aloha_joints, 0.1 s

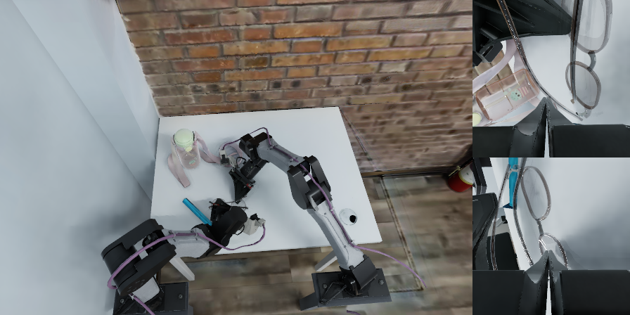R joints 30 156 129 -75 -59 -28, 310 30 16, -52 69 -50, 48 -24 -84, 0. L joints -57 96 33 20 -35 65, 291 88 55, 80 -19 -57, -54 18 -82, 0. Camera -98 46 1001, 51 -2 -86, -6 -100 -1
[-0.999, 1.683, 0.577, 0.344, -0.603, 1.126, 0.00, 0.526, 2.718, 2.243, -1.306, -1.028, -0.481, 0.00]

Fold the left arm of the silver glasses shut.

[-1.048, 1.757, 0.584, 0.405, -0.634, 1.063, 0.00, 0.524, 2.720, 2.220, -1.297, -0.963, -0.490, 0.00]
